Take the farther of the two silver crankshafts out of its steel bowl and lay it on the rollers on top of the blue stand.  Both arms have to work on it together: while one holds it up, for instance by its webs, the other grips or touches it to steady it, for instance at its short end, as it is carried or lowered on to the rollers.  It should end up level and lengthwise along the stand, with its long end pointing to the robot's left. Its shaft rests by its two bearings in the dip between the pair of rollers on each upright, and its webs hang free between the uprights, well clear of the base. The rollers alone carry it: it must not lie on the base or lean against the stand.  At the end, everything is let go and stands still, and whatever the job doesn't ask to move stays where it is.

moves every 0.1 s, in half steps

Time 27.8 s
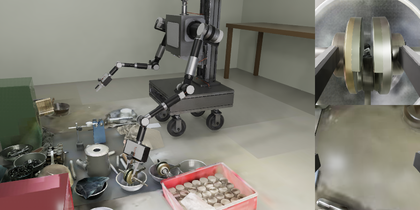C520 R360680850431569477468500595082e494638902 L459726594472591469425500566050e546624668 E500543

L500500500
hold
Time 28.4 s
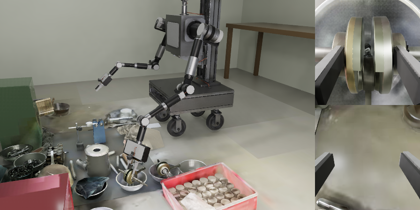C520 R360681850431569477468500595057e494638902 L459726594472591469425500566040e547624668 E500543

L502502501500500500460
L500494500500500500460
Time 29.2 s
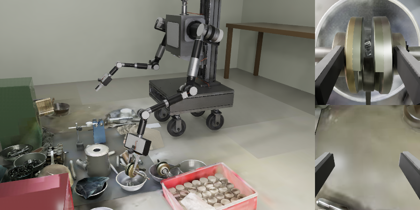C520 R360681850431569477469500595056e494638902 L462715597475592471425500566040e552627670 E500543

L494400498
R504498495502496501500 L489386502
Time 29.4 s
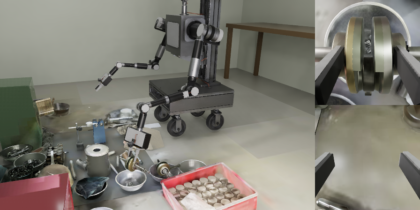C520 R360680850431569477468500595056e494638902 L462704597475592471425500566040e554627670 E500543

R507496487501494503500 L487376508
R511492476502488505500 L479378522499506504490
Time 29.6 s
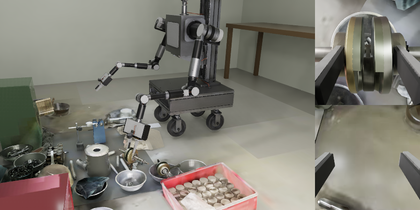C520 R361680848431568475465499594056e494638902 L460691599475592471425500566040e554627669 E500543

R513490469506484506500 L473380533499510504490
R519486460507480509500 L465392551497512501490
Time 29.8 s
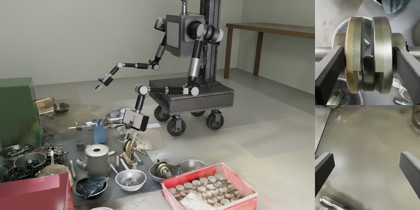C520 R362679845431568473461496592056e494638903 L459682602474592472427500569040e554627669 E500543

R522484451507476511500 L456402565497514501490
R526482446509472512500 L447426583499514504490
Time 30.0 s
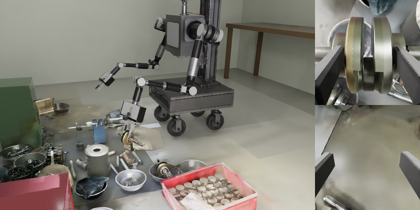C520 R364677839431565468453492588056e495638905 L455672609473592473431501572040e551627670 E500543

R527480442510470512500 L442446596499516504490
R528480440510470512500 L441462604499516502490
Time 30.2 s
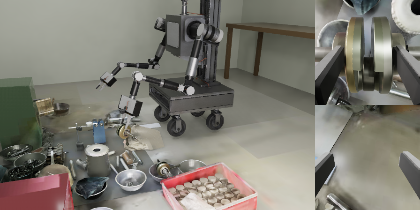C520 R369675831433563462441485579056e494638908 L448665622470592475436501577040e547627674 E500543

R528480440510470512500 L441470606499514502490
R526478439510470514500 L439476610499516502490
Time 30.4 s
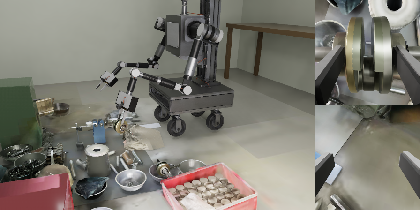C520 R372672824435562456433479571056e493637909 L442663634469592476441501581040e543627678 E500543

R526478439508470513500 L439480610499516502490
R528480440509470512500 L439484610499514502490
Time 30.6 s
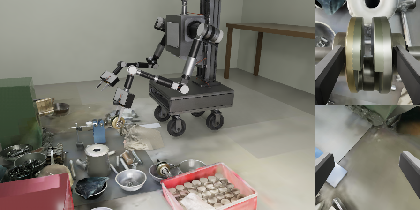C520 R375670817437560450426474562056e490637911 L436661646467592478445501584040e539627682 E500543

R525480441510470512500 L439486610499516502490
R526480439510470514500 L442488609499516502490
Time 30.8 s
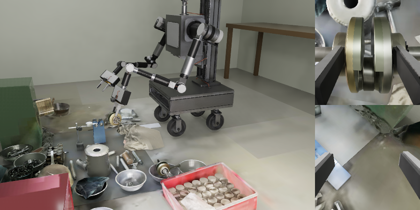C520 R377668812440559447422469554056e488636912 L431661654467592479449501586040e537627686 E500543

R526480439508470513500 L441490611501514503490
R524480439510470512500 L441492611501514503490
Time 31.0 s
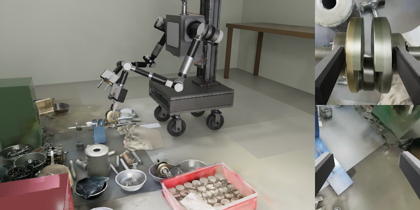C520 R381665803444558440417462541056e484635912 L424660669465592482455500589040e532626692 E500543

R522480438510470512500 L441494611499516502490
R523480436508470513500 L441494611499516502490
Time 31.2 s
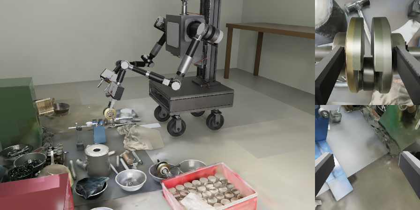C520 R384663796449557436415457529056e480633911 L418661681464592484461501592040e528624696 E500543

R522484438508470513500 L439494610499514502490
R521488435510470512500 L439494610499516502490e457472514
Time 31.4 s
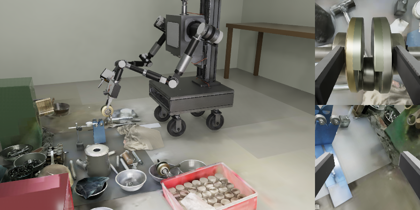C520 R386661790454557432414452518056e475632910 L412661693463592486466500594040e523622700 E500543

R519488435510470514500 L440494612499516502490e456468505
R514494431508470513500 L440494608499512502490
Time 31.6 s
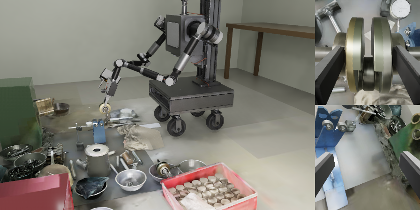C520 R388661783459558429416447506056e471630907 L406662705462592488471501596040e518619702 E500543

R510502431509470512500 L439496606499510502490
R503512433510470514500 L443498601499506502490
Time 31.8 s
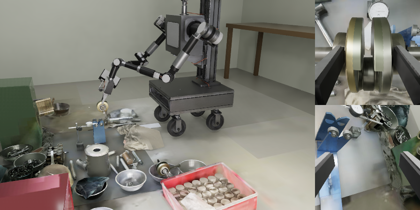C520 R389662775465558427418443494056e466628903 L400662716462592489474500596040e513614706 E500543

R496522435510472514500 L448498592e451452518
R489528441506480508500 L455502577e454450505
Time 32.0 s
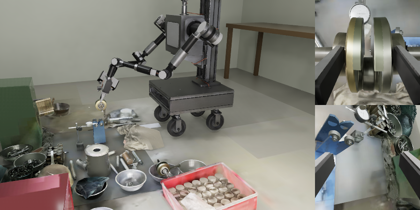C520 R388665768469559425422439484056e462626898 L395663726462592490474500596040e508609709 E500543

R485532446504486506500 L457504561
R485534452504494501500 L463514544
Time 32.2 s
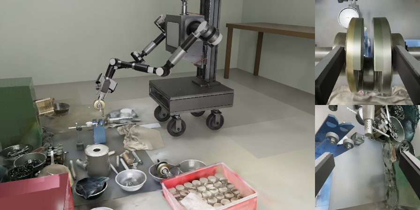C520 R387668763471560425424438480056e460625893 L391665731462592489474501597040e504605712 E500543

R485532454 L471522532
R486530457 L479518518e476470489
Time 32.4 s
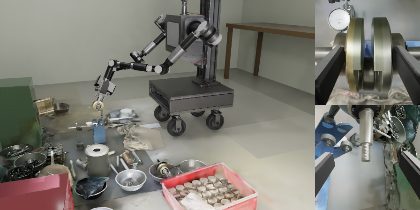C520 R385672759471560425424439480056e459624887 L389669735462592490474500597040e501602713 E500543

R489530460 L483512511e478472477
R491524465 L487500500
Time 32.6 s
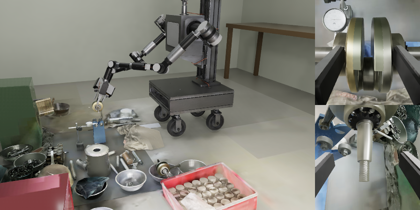C520 R383675755471560425424439480056e459623882 L387670735462592489474501597040e499600712 E500543

R491522471 L494494498
R493514478 L496494501
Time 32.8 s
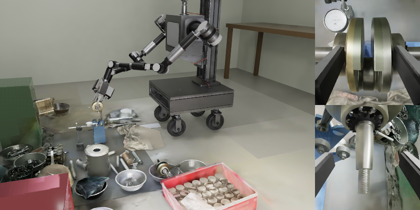C520 R382677752471560425423439480056e458622878 L387670735462592489474501597040e499599711 E500543

R497510484 L495494502e491488478
R499506491 L495492502e491488478
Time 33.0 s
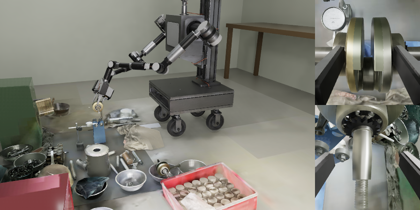C520 R382678751471560425423439480056e458622877 L387670736462592489474500597040e498598710 E500543

L494490498
hold
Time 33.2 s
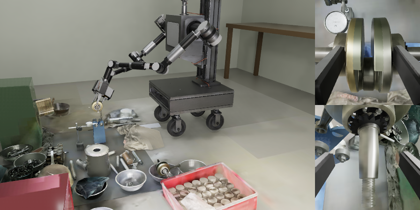C520 R382678751471560425423439480056e458622876 L387669735461591489474501597040e498598709 E500543

hold
hold
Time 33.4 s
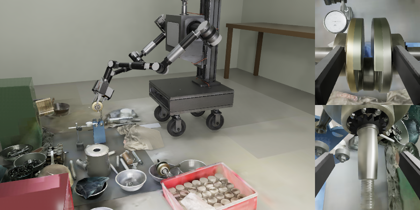C520 R382678751471560425423439480056e458622876 L387669735461592489474501597040e498598709 E500543

hold
hold
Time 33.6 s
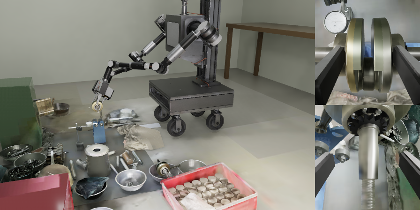C520 R382678751471560425423439480056e458622876 L387669735461592489474501597040e498598709 E500543

hold
hold
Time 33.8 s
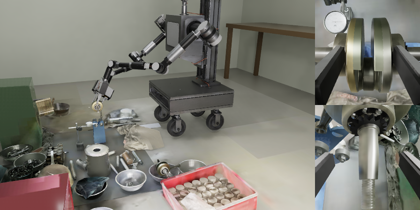C520 R382678751471560425423439480056e458622876 L387669735461592489474501597040e498598709 E500543

R501500498500500500460 L501500498
R501498496500500500460 L502500494
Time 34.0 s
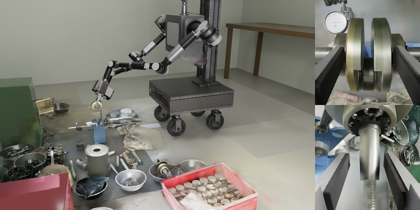C520 R382678750471560425423439480029e458622876 L387669735461591489474501597040e498598709 E500543

R502498494500500500481 L502502494
R503500492500500500491 L505502493
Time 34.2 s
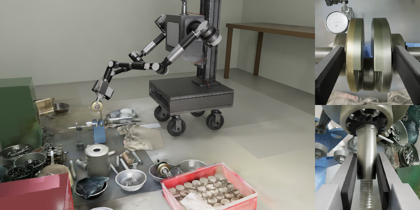C520 R382678750471560425424439480015e458622876 L387669734461591489474501597040e498598708 E500543

R502508494 L504508495e500500481
R502514494 L501516496e499498485
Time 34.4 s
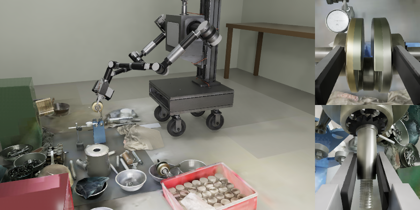C520 R383678749471560425424439480015e459622875 L387670734461592489474500596040e498598706 E500543

R501528496 L502526494
R501538498498500499506 L501536498
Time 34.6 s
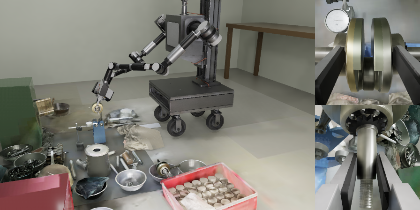C520 R382682749471560425424438480015e459622873 L387673733461591489474500596040e498598706 E500543

R502540501 L502542501
R502540501 L502542501
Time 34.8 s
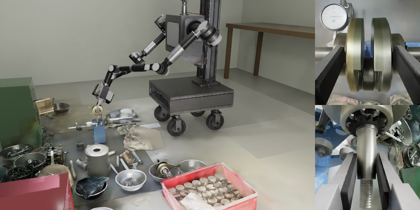C520 R382685749472559425424438480015e460622872 L387677733461591489474500596040e499599707 E500543

R503532499 L502532501
R503522499 L502520501
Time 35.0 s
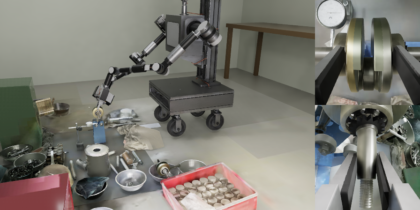C520 R383689749472560425424438480015e462622870 L387681733461591489474500596040e499599709 E500543

R501510498 L501510498
hold
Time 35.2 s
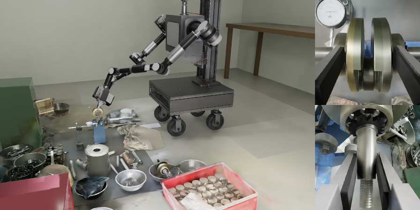C520 R383690749472559425424438480015e462622869 L388682733461591489474501596040e499599709 E500543

hold
hold
R501508503 L501508503
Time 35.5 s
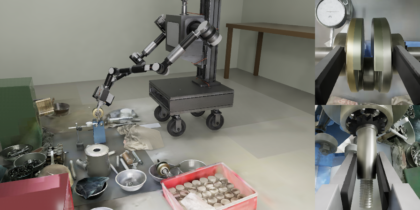C520 R383690749472559425424438480015e462622869 L387682733461591489474500596040e499599709 E500543

R503514503 L503516503
R503522503 L506522502
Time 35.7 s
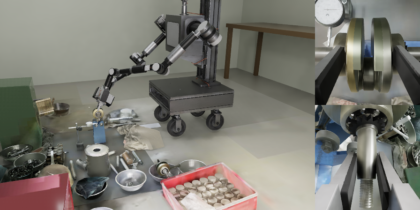C520 R383691749472560425424438480015e462623869 L388683734461591489474500596040e499599709 E500543

R504530501 L503528503
R504530499 L504532501
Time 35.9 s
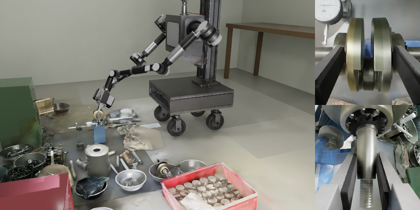C520 R383695749472559425424438480015e464622866 L388687734461591489474500596040e499599711 E500543

R503530499 L502530501
R500526500 L500524500
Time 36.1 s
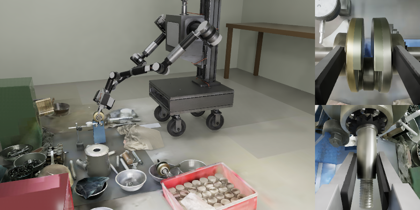C520 R383698749472559425424438480015e464622864 L388690734461591489474500596040e499599712 E500543

R503520499 L502520501
R501514498 L500514500
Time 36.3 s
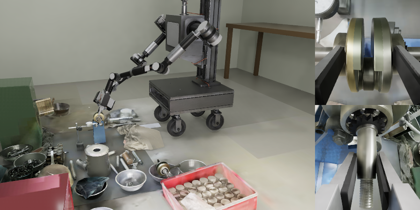C520 R384700749472559425424438480015e465622862 L388692734461591489474500597040e499599713 E500543

R501512498 L500510500
R500508500 L500508500
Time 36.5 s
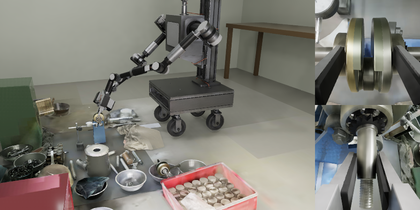C520 R383701749472559425424438480015e465621861 L388692734461591489474501596040e498598713 E500543

L500508500
L502504501
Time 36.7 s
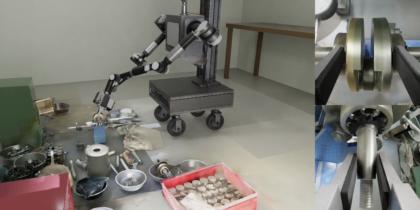C520 R383701749471559425424438480015e465621861 L388693734460591489474500597040e498598714 E500543

hold
hold
